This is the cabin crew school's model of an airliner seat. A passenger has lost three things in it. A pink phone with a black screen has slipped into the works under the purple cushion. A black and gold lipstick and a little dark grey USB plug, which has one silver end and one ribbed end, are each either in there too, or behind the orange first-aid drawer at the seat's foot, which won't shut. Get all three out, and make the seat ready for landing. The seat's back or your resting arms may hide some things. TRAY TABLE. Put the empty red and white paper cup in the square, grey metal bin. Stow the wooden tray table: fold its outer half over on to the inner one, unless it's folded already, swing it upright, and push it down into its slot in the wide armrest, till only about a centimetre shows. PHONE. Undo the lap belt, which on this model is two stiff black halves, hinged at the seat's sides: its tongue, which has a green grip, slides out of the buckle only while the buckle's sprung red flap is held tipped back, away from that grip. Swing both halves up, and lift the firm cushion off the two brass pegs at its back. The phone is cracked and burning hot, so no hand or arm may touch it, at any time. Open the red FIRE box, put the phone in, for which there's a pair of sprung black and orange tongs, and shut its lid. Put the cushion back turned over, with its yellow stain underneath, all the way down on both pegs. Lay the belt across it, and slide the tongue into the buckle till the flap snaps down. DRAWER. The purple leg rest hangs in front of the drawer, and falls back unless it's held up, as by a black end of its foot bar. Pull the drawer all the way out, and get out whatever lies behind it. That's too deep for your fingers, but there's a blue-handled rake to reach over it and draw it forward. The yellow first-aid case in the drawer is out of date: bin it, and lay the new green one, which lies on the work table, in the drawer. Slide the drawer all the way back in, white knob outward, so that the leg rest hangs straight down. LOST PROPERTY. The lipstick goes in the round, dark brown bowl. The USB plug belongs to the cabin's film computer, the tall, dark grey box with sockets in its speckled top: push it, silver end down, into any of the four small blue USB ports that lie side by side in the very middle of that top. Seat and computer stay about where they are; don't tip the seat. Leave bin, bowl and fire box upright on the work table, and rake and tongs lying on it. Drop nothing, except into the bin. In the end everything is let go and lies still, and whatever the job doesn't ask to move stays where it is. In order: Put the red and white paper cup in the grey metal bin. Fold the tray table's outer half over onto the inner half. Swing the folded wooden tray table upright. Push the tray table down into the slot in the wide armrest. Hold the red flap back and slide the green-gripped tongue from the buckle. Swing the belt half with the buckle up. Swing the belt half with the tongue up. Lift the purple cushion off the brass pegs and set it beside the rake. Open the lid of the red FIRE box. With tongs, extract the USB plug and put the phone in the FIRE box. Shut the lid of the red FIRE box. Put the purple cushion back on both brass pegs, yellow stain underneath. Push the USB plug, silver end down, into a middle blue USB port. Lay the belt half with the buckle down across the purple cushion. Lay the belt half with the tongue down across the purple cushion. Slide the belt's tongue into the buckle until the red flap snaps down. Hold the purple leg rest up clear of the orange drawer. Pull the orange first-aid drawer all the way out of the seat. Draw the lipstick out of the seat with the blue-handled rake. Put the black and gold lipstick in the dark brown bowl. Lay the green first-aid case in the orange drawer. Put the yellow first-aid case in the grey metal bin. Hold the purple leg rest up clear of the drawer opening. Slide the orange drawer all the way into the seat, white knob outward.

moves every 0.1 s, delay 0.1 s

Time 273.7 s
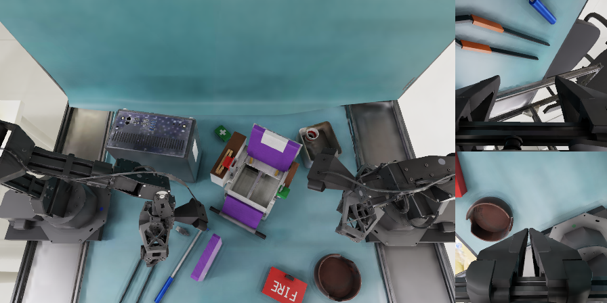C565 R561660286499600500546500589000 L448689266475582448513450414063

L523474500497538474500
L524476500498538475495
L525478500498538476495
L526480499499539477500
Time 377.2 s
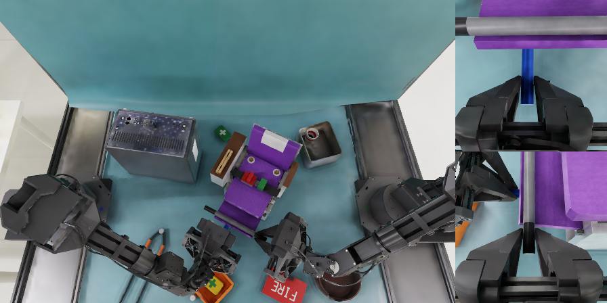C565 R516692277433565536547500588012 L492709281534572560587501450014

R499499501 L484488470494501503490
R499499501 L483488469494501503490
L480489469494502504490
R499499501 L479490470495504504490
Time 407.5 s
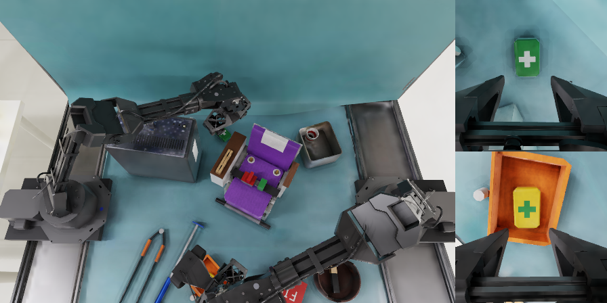C565 R489703246486598511560500580045 L493703366488598514577500564053

R495495501
R495496501
R495496501
R496496501
R496496502
R496496502
R495495501
R495495501
R496496502
R496495502
R496496502
R496496502
R496495502
R496496502
R496496502
R497496501
R497497501
R498496500
R499497500
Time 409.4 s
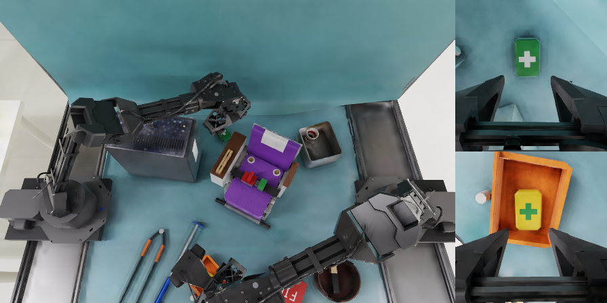C565 R488702247485598510560501580045 L493703366488598514577500564053

R499497500
R499497500
R499497500
R499497500
R499497500
R499497500
R499497500
R499497500
R499497500
R499497500
R500497500
R500497499
hold
hold
hold
R500498500
R500498500
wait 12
R498508501 L499507501
R496515503 L498515501
R494523504 L495526503
R495531505 L493533505
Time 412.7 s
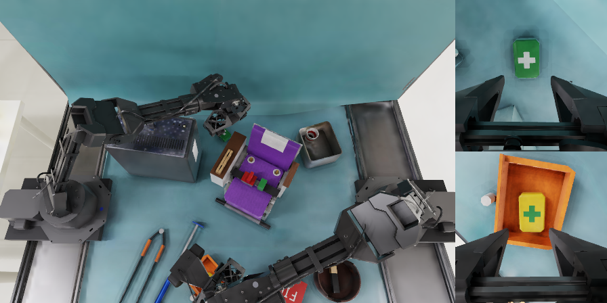C565 R486702246482598509560504580045 L493707366489598514577499563053

R498533505501500497500 L493531506
R500529505501500497500 L494526505
R501523504502499497500 L495519504
R503520503502499497500 L496513503
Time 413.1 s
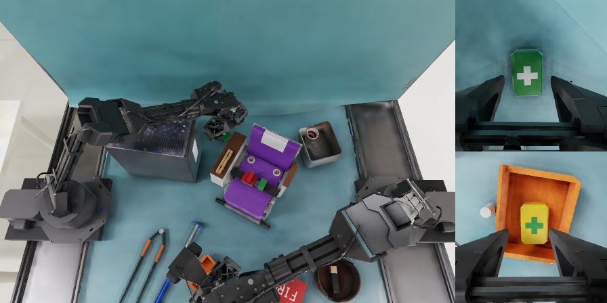C565 R484707248481598509560504580045 L491716367489598514577500563053

R504517502502500497500 L498507503
R504516502501500497500 L497504502
R504516501501500497500 L497503502
R505516502501500496500 L497502502
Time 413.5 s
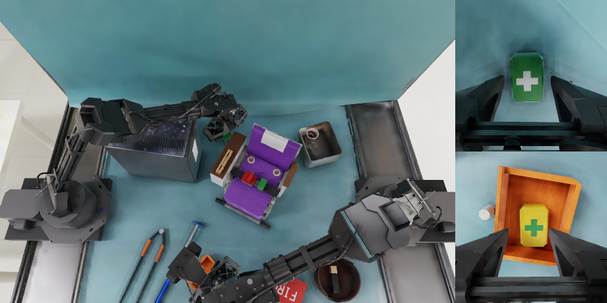C565 R484707248481598509560504580045 L491717367489598514578500563053

R505516502501500496500 L498502502
R504516502501500497500 L497502501
R503516502501500497500 L498502502
R504516502501500497500 L498502502
R504516502501500497500 L498502502
R504516502501500497500 L498501502
R504516502502500497500 L498501502
R505516502502500496500 L498501501
R504516502501500497500 L498501501
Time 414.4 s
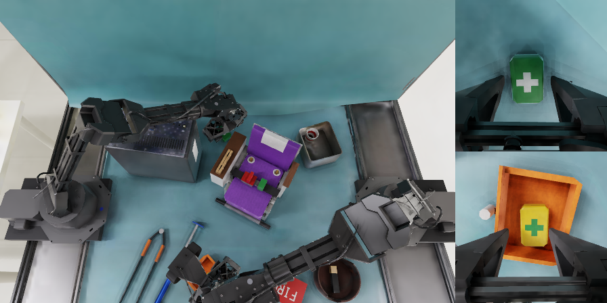C565 R484707248482598509560504580045 L491718367489598514577500563053

R504516501501500497500
R503515501501500497500 L498501501
R504515502501500497500 L498501501
R504515501501500497500
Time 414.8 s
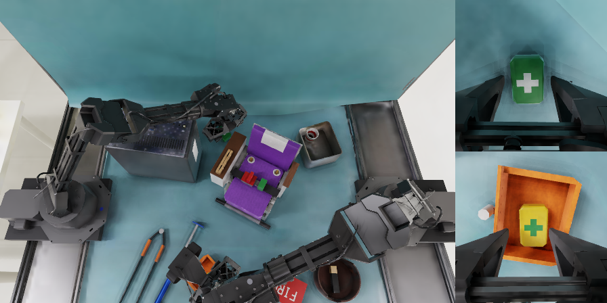C565 R484707248482598509560504580045 L491718367488598514577500564053

R504515501501500497500
R504515501501500497500
R504515501501500497500
R504516502501500497500
R504515501501500497500
R504515502501500497500
R504515502501500497500
R504515502501500497500
R503511501
R502507501500500499500
R502506500
R502505501
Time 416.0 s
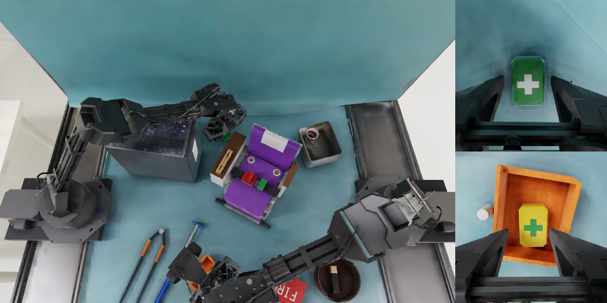C565 R484708247481598509560504580045 L490718368488598514577500564053

R503505501
R503505502
R503505502
R503504501
R503504501
R503504502
R503505502
R503504501
R503504501
R503504501
R503504501
R503504502
R503504501
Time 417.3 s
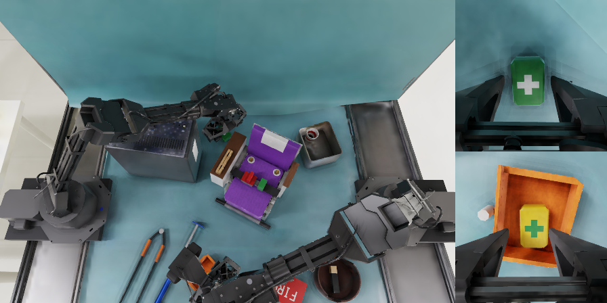C565 R484708248482598509560504580045 L490718368488598514577500564053

R502503501
R501502501
R501502501
hold
R501503501 L500499500500500500469
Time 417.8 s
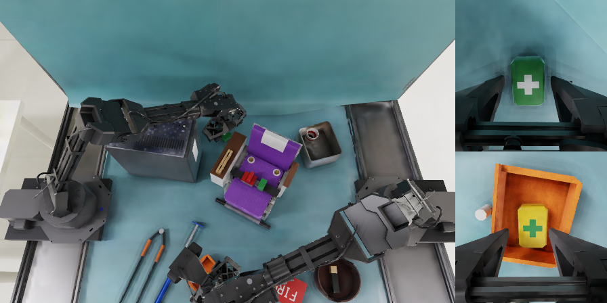C565 R485709248482598509560504580045 L490718368488598514577500564053

R502505500501500498500 L501499500500500500469
R502509502 L501499500500500499482
R502513501501500497500 L500500500500500500488
R501517500 L500500500500499500488
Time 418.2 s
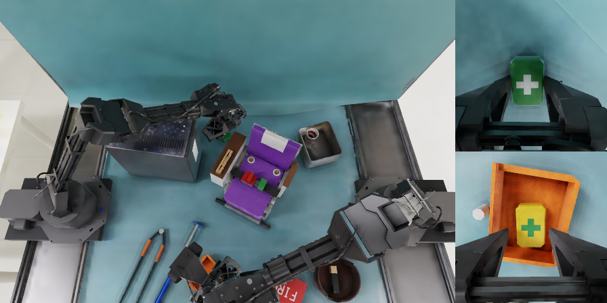C565 R485709248483598509560503580045 L490718368488598514577500564036

R500519501 L500500500500499500488
R499517501
R500515500
R501512500
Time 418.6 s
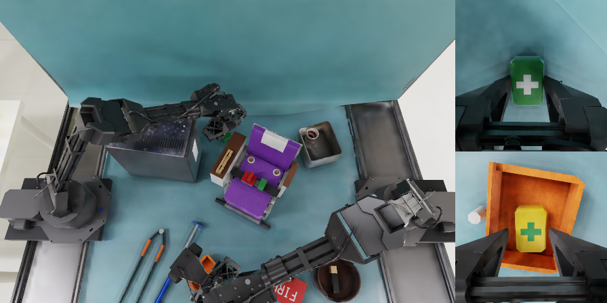C565 R485713248484598509560502580045 L490718368488598514577500564036

R501510501
R501509501
R502510501
R502509501501500499478
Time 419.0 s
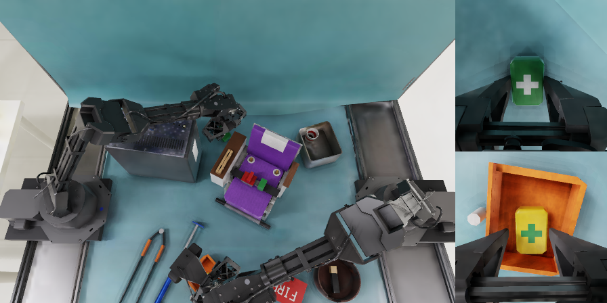C565 R485713248483598509560503580045 L490718368488598514576500564036

R502509501501500498478
R502509501501500498488
R502510501
R501509501
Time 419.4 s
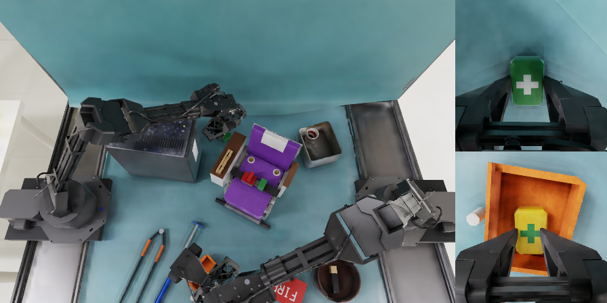C565 R485713248484598510560502580024 L490718368488598514576500564036

R501508501
R501508501
R501508501
R501508501
R501508501
R501508501
R501507501
R501507501
R501507501
R501504500
R501501500
R501500500
R501498500
hold
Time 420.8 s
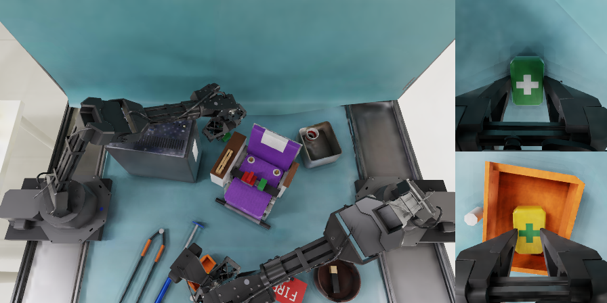C565 R485713248485598510560501580024 L490718368488598514576500564036

R499498499
R499499499500500501525
R498498499499500501525
R499499499500499501514
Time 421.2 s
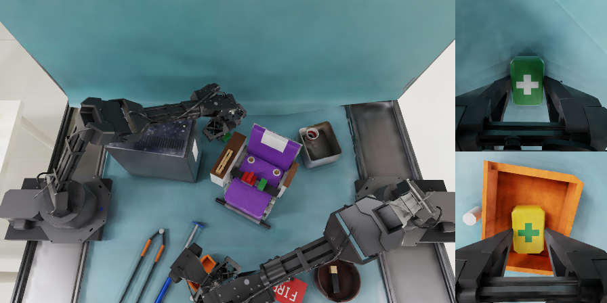C565 R485713248485598510560501580047 L490718368488598514576500565036

hold
hold
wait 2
R501504499
R501508499
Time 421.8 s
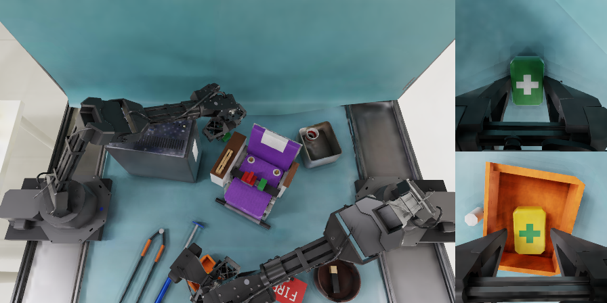C565 R485713248484598510560501580048 L490718368488598514576500565036

R501511499
R501511499
R503511500
R504511500
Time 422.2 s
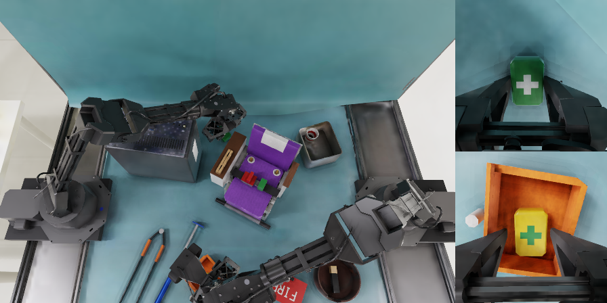C565 R484714248483598509559503580048 L490718368488598514576500565036

R504510501
R504510500
R504510500
R504510500
R504510500
R504510500
R504510501501500498492
R504510501501500498492
R504509500
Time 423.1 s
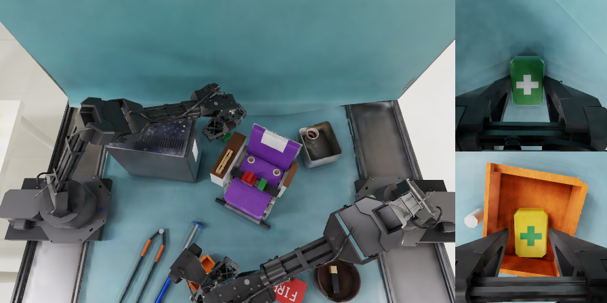C565 R485715248483598510559502580041 L490718368488598514576500565036

R503506500
R503506500
R503506500
R503506500500500498483
R503506500500500498483
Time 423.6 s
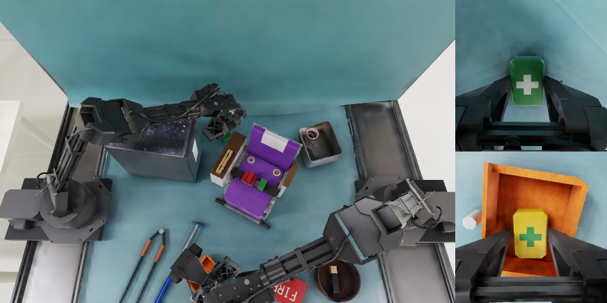C565 R485715248483598510559502580036 L490718368488598514576500565036

R503506500500501499488
R502506500500501499488
R502505500500500499488
R502505500
R502505500
R502505500
R502505500
R502505500
R502505500
R502505500
R502505500
R503498500
R503490500
R503472501
R502455502500501499490
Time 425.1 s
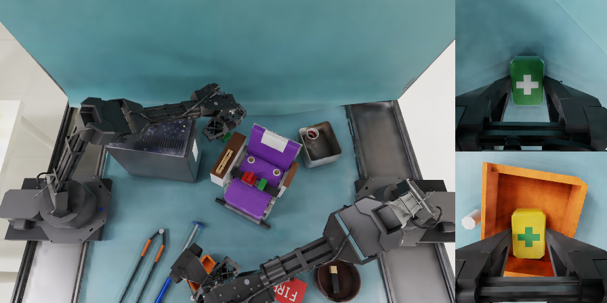C565 R486715249486598511559500580036 L490718368488598514576500565036

R500441516500503499490
R499437529500506499490
R501439550500509498490
R503441561500511498490
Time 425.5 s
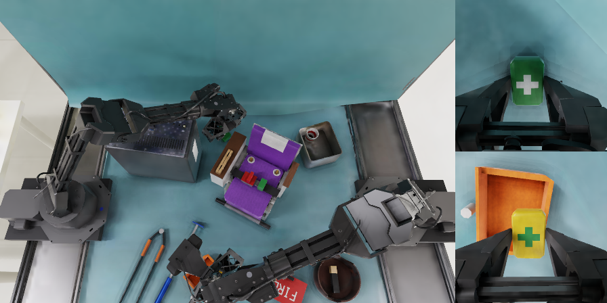C565 R488698257492599513563495577036 L490718368488598514576500565036

R506442567500511499490
R510446567500511500490
R514449564499511501490
R516450564499511503490
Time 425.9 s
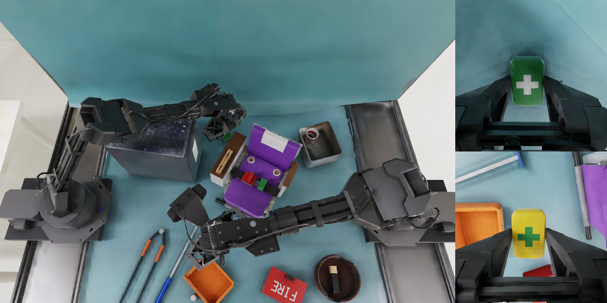C565 R491681281495599515573494568036 L490718368488598514576500565036

R520452564500511504490
R523454564500511505490
R527457564501511506490
R530459563501511507490
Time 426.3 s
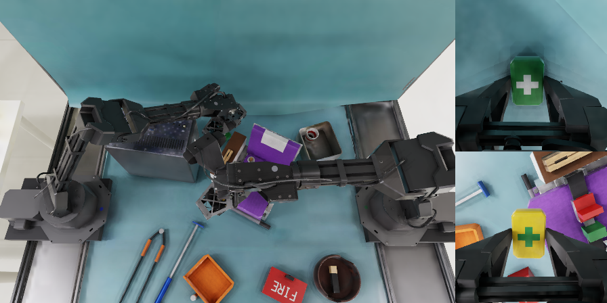C565 R498666303492598516582498558036 L490718368488598514576500565036

R535463562502511507490
R538467562503511507490
R544474561503511507490 L501493500
R548480560504512507490 L501487499
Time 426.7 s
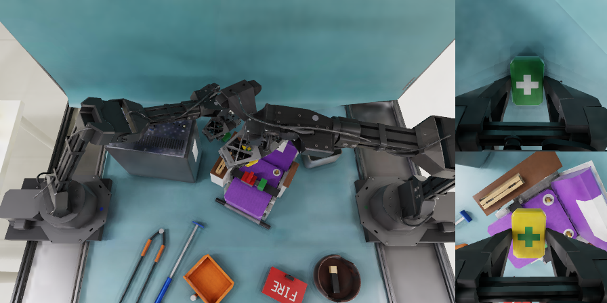C565 R512654325486597520589504546036 L490718368488598514576500565036

R554490556505512506490 L504469498
R557499553505512505490 L507453497
R559515545504510503490 L515436497503501494490
R560527540504510502490 L521427497504501490490
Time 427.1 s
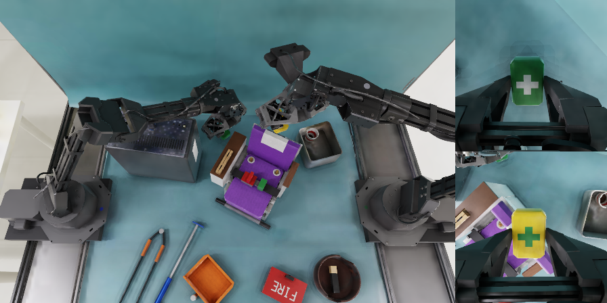C565 R532652344482594528594508533036 L491708367486598513575502566036

R558541530502508499490 L528419494506500485490
R556551522501507497490 L530415492507499483490
R553561511499505496490 L529409488508499481490
R550565503498504496490 L526409483507499481490
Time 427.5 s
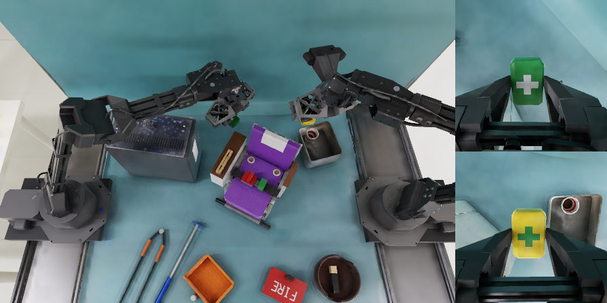C565 R553667352486594532597506525036 L499684365502598519573485566035

R546567494496503495490 L521411474505499482490
R544567489495502494490 L517414468504498483490
R535563488495501495490 L512432451500498488490
R526558489496500496490 L508451436497499493490
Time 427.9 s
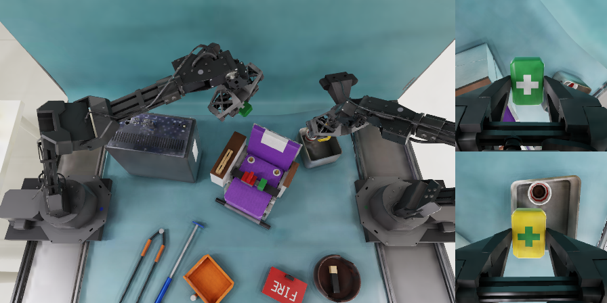C565 R568688350491595529598503522036 L505659355518596523567471568035

R515552492497500497490 L504485427494501502490
R509549495497500497490 L501510425493503509490
R505542497497500497490 L496527427494503512490
R504536497498501497490 L492537427494504515490
